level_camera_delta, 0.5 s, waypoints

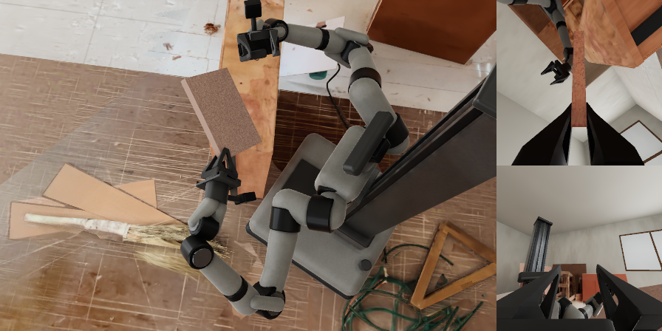R 34 894 579, 14 -70 -70, -98 -1 -19, 59. L -63 991 346, 12 17 98, -66 75 -5, 19. Camera 1743, 0 95 30, 100 0 0

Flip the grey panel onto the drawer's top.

R500500500500500500501 L513575530498525433481
